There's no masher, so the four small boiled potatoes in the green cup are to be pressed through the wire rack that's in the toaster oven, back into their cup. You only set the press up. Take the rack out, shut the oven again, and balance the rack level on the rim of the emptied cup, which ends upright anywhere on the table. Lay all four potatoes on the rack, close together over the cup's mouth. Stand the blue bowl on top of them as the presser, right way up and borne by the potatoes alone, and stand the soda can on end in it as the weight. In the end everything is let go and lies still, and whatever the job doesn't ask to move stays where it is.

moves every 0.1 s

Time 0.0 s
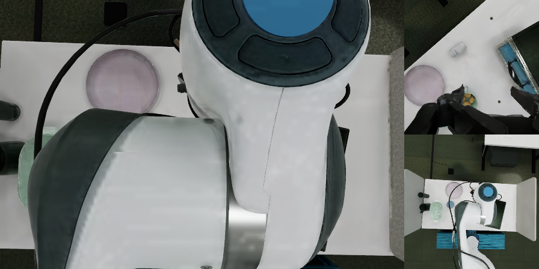C587 R512622267505600503574499432083e506542145

R489512493497500503500e500500500
R464541475491501510500e499500501
R431574449483502519500e497501503
R408595426476504525500e496501504
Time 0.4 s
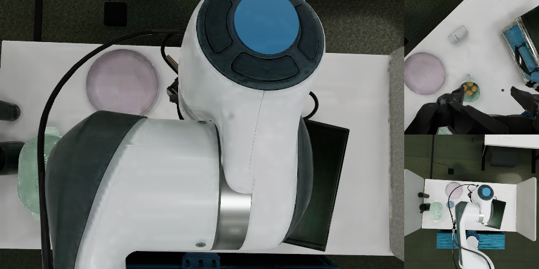C587 R504630262497600496573500432083e506542145

R431572441482503518500e497501503
R438561441483505516500e497500502
R452539455488505513500e498500499
R467521470493505509500e499499496
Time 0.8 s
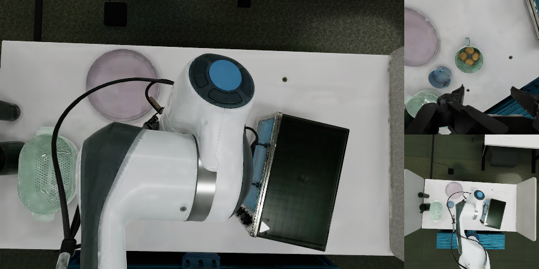C587 R483654241477594474571498430083e505542147

R481509486497503505500
R489500497500502503500
R492497501501502502500
R492496501501502502500
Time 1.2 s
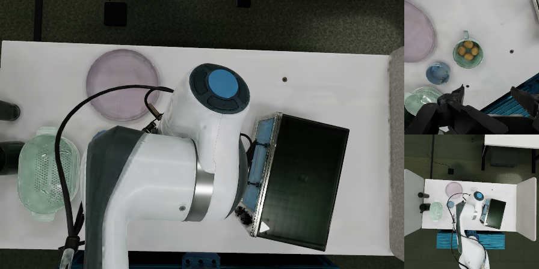C587 R481656238475593472570498429083e505542147

R493496501501502502500
R494497501
R496497500
R498498499
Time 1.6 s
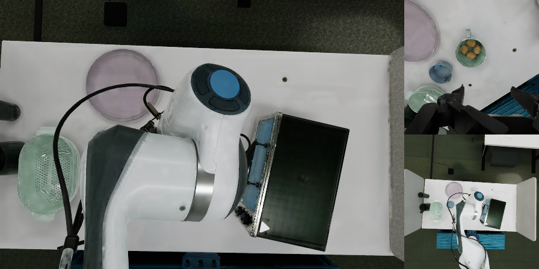C587 R479656239473592473570499428083e505542147

R499498498
R500498498
R501499498
R501499498
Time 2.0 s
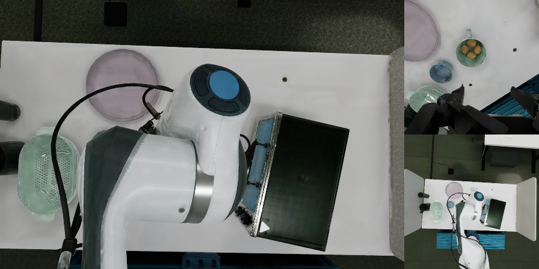C587 R479655239473593474569500428083e505542146

hold
hold
hold
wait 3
R498506504499501502500e501502506
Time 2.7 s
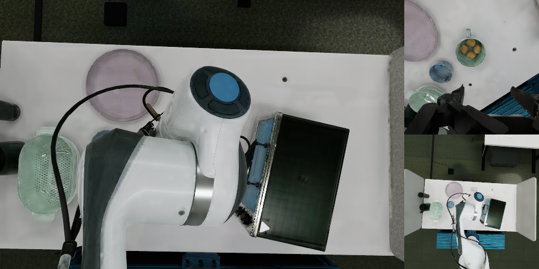C587 R479655238473593474569500428083e505542146

R491521512497506506500e502507522
R483544524494512512500e505516545
R479570537490519518500e510528570
R481594547487525521500e515543591
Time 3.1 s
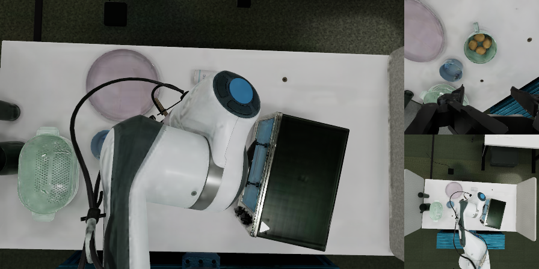C587 R472664243458587476557505418083e506545154

R487609551485528522500e520556600
R493610550486527520500e523564597
R498597544489524517500e523563582
R500570535493517512500e519551559
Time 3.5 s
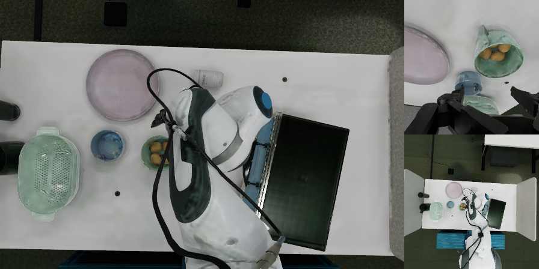C587 R470696254436575481528500404083e511558176

R499538525497508508500e513534535
R497512518500502505500
R495498515501499504500
R495495511502499503500
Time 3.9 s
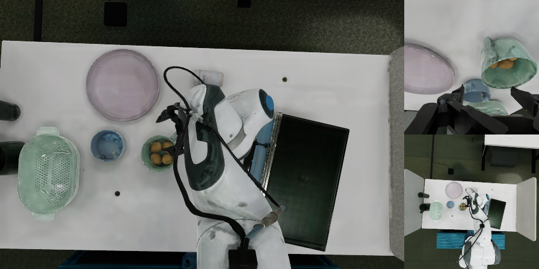C587 R471702258433572483523499403083e513564183

R495497506501499503500
R495499503500499503500
R496500502500499503500
R497500502500499503500
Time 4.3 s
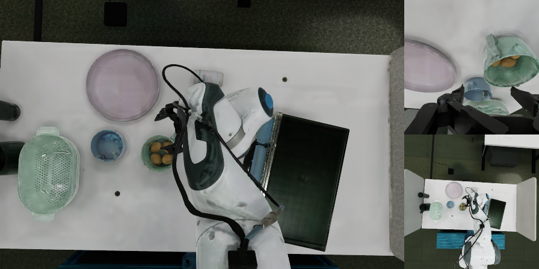C587 R470702259432572484523499403083e513564183

R499501502
R500503501
R500504501
R499503500
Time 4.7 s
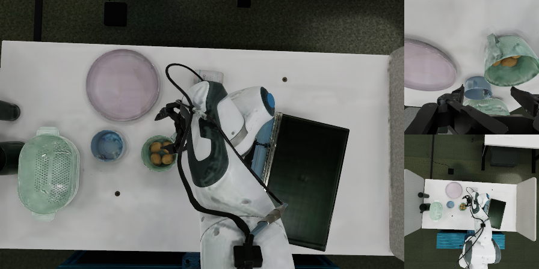C587 R470702259431570483523500403083e514565184

hold
hold
hold
hold
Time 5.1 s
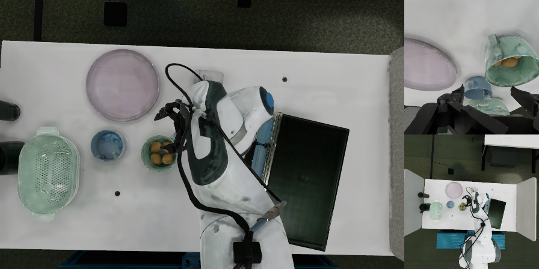C587 R470702259431570483524500403083e514566184

hold
hold
R499504498500500499460
R498510497500500499460
R496515496500500499460
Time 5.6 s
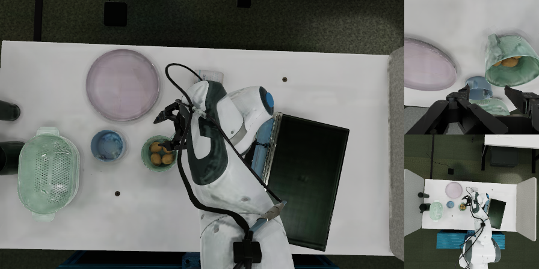C587 R469702259431570483524500403057e514566185

R494521496500500499477
R493526496500500499492
R494528498
R495527499
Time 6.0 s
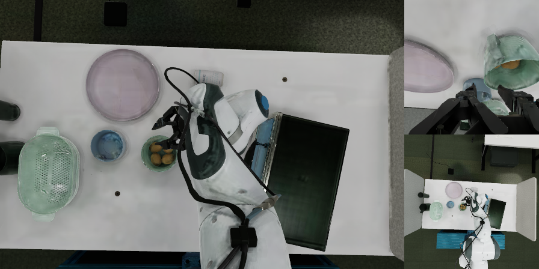C587 R467707257430569482524499403041e514569187

R496523501
R497518502
R498516504501500497500
R498515504501500497500
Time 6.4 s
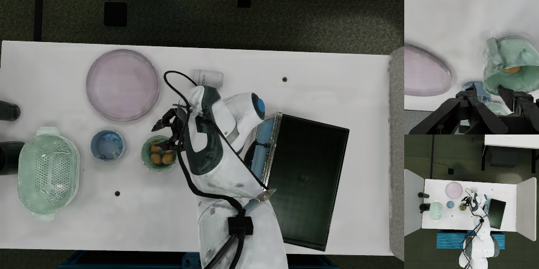C587 R466711256430569482524499403041e514571188

R497516504502501497500
R497517504502501497500
R497516503
R499514502
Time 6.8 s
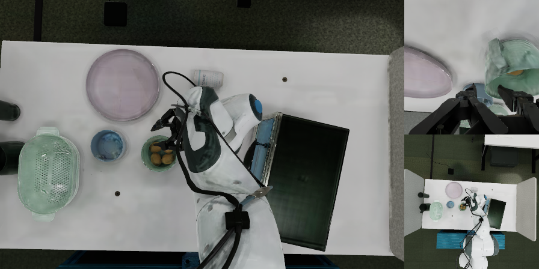C587 R465713257430569482524499403041e514572189

R500511502
R500509503
R500508503
R500508503
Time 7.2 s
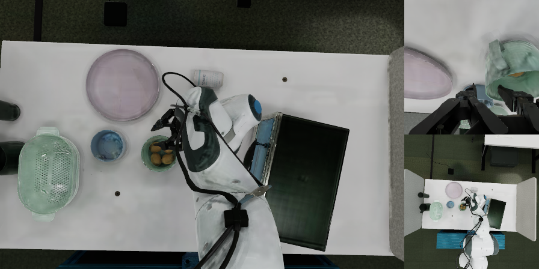C587 R465714257430569483524500403041e514572189

R500507502
R500505500
R501503500
R502501499
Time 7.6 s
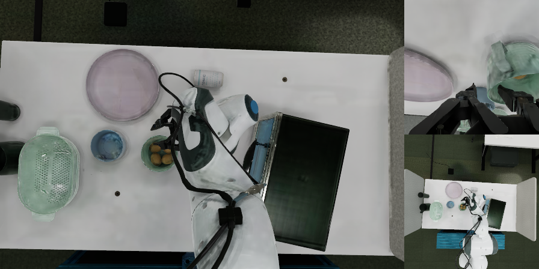C587 R465716257431571483524500403041e513572190

R502500500
R502499499
R502499499
hold
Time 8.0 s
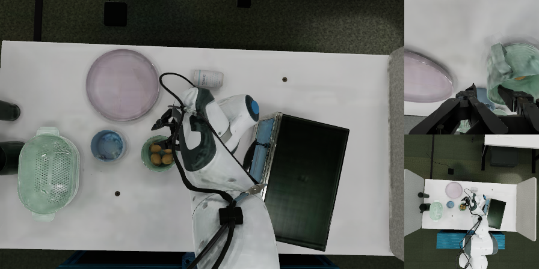C587 R465716258431571484523500403041e513572190

hold
hold
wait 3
R500499499499499501460
R500499499499499501460
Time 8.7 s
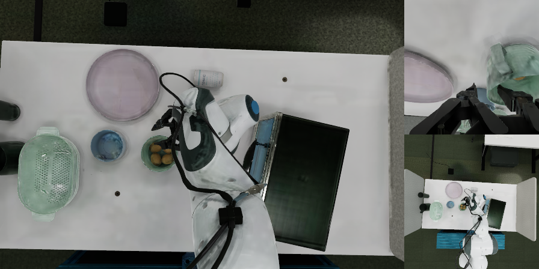C587 R465716257431571483523500403031e513572190

R500499499499499501460
R500499499500499501477
R500499500500500500492
R500500501500500500494
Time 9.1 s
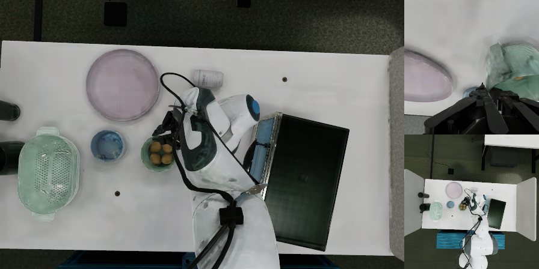C587 R465716257431570483524500403006e513572190

R500500501500500500494
R500500501500500500494
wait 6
R503486497500502495494
R506471493500505490494
R511470487500509483494
R515473478499512477494
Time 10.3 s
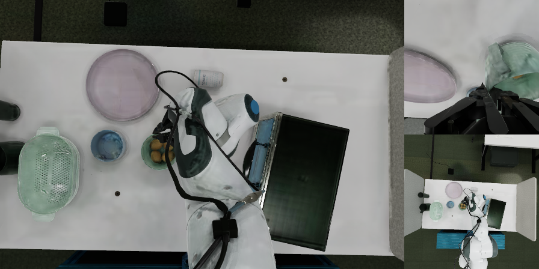C587 R467712259435575487519499402005e510568186

R517479469498513474494
R519485463498514473494
R521489463498514473494
R523491464499514473494
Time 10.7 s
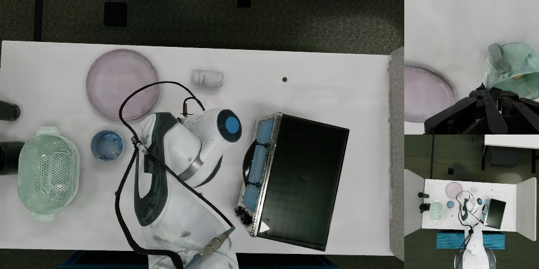C587 R470710253455589492505494400005e503557175

R523491466499514474494
R523491469500515474495
R522490470500515475495
R520490472501515475495
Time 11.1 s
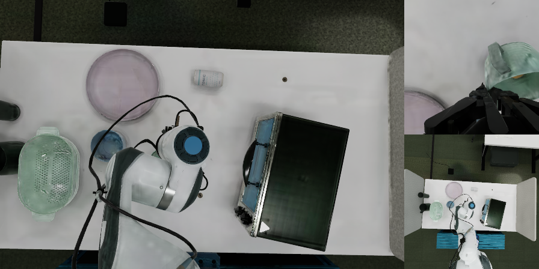C587 R476710246480598495490493401005e497552167

R518490474501514475495
R516490476502513476495
R512492479502511476495
R509494482501510476495
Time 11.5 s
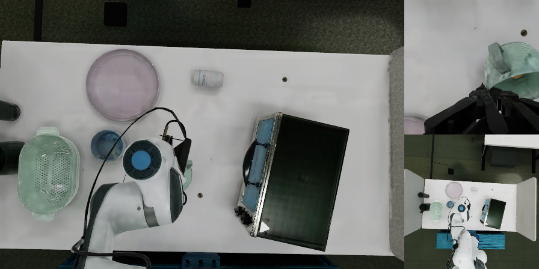C587 R480710241503600495478496402005e492550162

R503498487499507476495
R498503492496504475495
R496508501495502475495
R496514509495501475495
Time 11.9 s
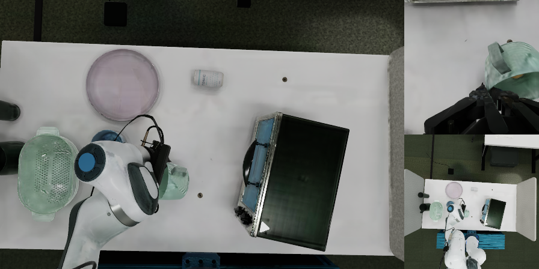C587 R478710235529595489473497404005e484552162

R497518513496501475495
R499519514496500476495
R500517513497500478495
R501514513497500479495
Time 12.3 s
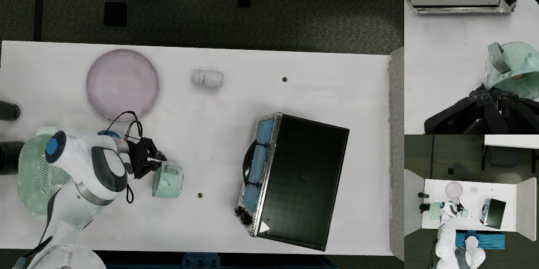C587 R476716236547586483472497404005e471562169

R502508512498500480495
R503504511498500480495
R505500510498500481495e465536507
R507498509498500481495e466536504
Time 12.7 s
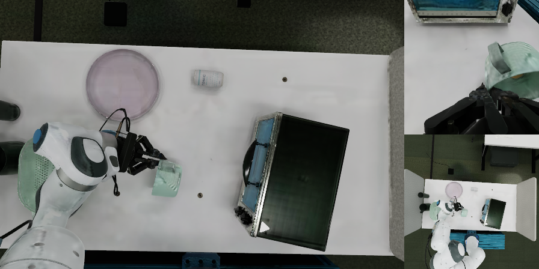C587 R475718237561576480472497404005e462572173

R510497507499499481495
R512498504498500482495
R514498502498501482495
R518497502498501482495
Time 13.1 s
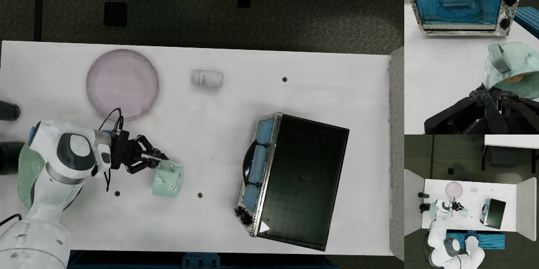C587 R478718236572565477472497404005e455581174

R520496503498500482495
R521495503499499481495e476537499
R520493504499499482495e477536497
R518493504499498483495
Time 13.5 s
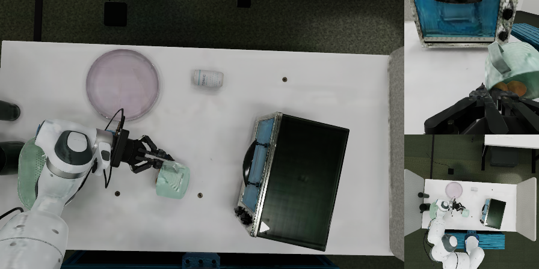C587 R483717236581553474471498404005e450590175

R513494503499499485495
R512494502498499487495
R513493502498499488495
R514492503498499488495
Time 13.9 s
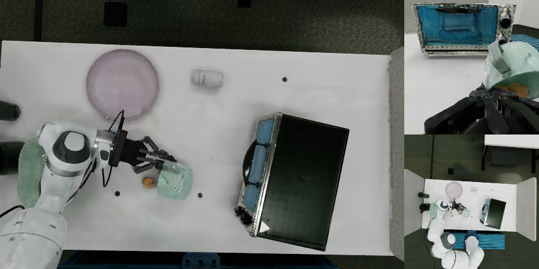C587 R485717234586543473471498404005e447597175

R513491504499499490495e489521495
R510492505500498492495e490516494
R507492505500498494495
R503494501500499496495
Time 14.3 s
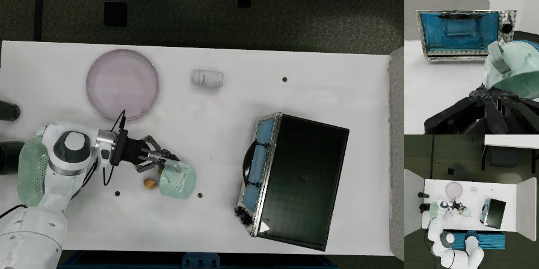C587 R487716236589538474472500404005e445601174

R503494500
R503495500
R503496500
R502499499
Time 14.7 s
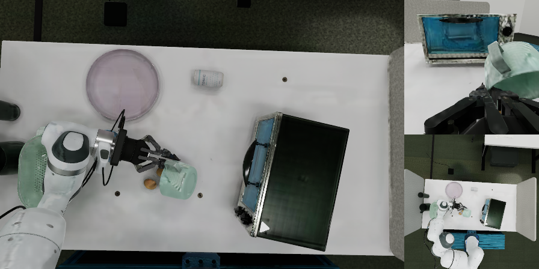C587 R488715236590536474472500404005e444601174

hold
hold
hold
hold
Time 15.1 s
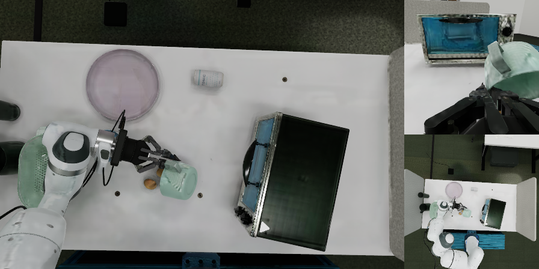C587 R488715235590536474472500404005e444601173

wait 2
R502492500502500508495
R503485499504500516495
R504478497505500523495
R503471489506500528495
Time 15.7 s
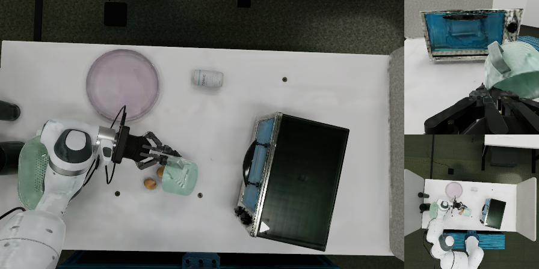C587 R489714239587543477473501404005e445596173

R499468480505500531495
R495470472503498533495
R487474466501496533495
R481478463500494532495e562418462
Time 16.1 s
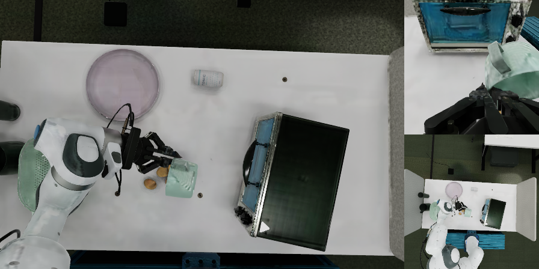C587 R488704238571568480475497403005e458570166

R475484461499492531495
R471487461498491531495
R468491461498490530495
R466492463498490530495
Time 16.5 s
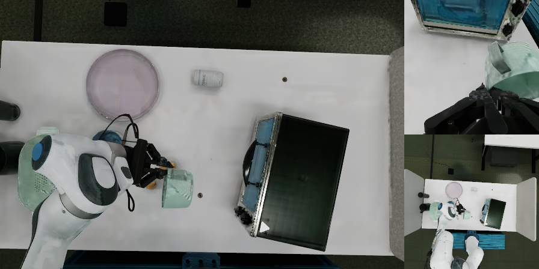C587 R482701230552584482485488402005e472555158

R465493464499490530495
R464493465499491531495
R465493466499491531495
R465492467499491531495
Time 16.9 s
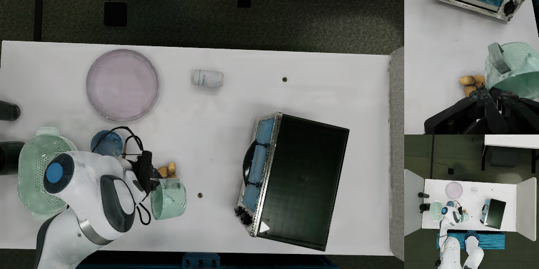C587 R473701221529594482498482402005e483547151

R464491468500491530495
R463491469500491530495
R463490469501491529495
R464490471501491529495
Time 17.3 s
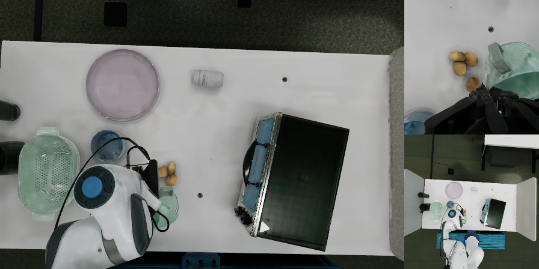C587 R464701213504598479512479403005e492544147

R465490472501491528495
R466490472501491528495
R468491474502492527495
R469491475502492527495
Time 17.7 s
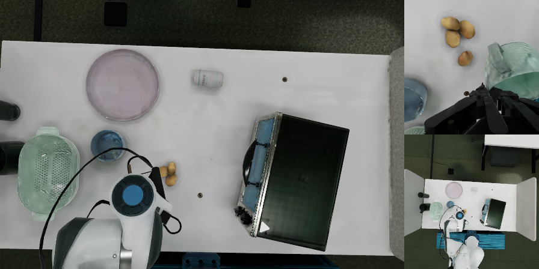C587 R453701205478594475527481406005e495543145

R472493476502493526495
R473493474501492526495
R474497473499492526495
R476502474499492525495
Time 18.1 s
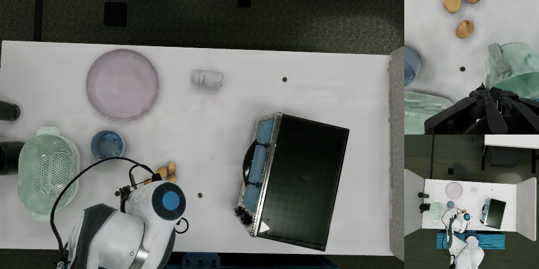C587 R443700198454585472539491408005e495543146

R481514479498493522495
R488524483498493517495
R492528486498494513495
R496524492498496507495
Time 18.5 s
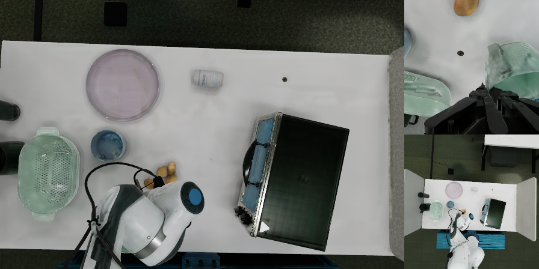C587 R439703193440574469546499411005e488546152

R497522495498497504495
R497518496498498502495
R496515496e493510517
R498513496e497509515
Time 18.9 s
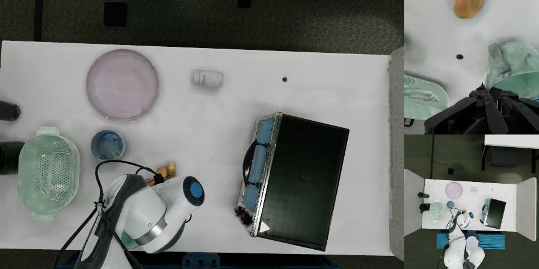C587 R438710192439572466549500413005e481551159

R498512495498501502495
R500509496
R500509495
R500509495
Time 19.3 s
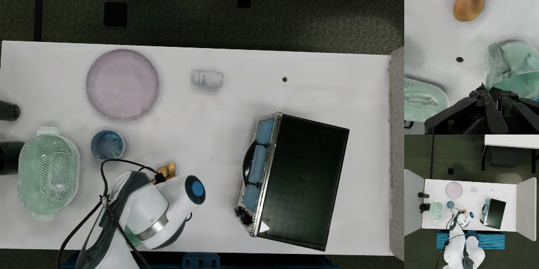C587 R438713192438571467548501413005e480553161

R499509495
R499506494
R499504494
R499502494
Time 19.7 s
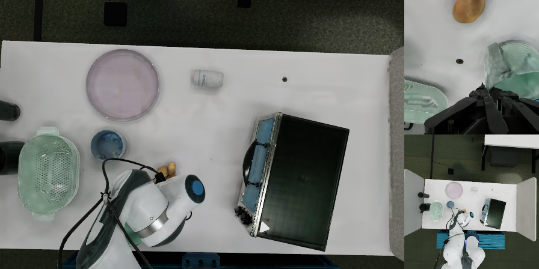C587 R438714193438571467548501413005e478554163

R499502494
R499502494
R499502494
R501502495
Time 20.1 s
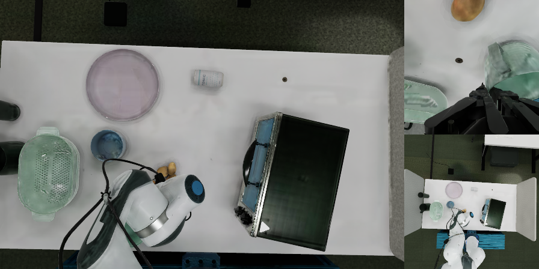C587 R437714192438570466548501412005e479554163

R502502497
R502501497
R502501497
R501501497
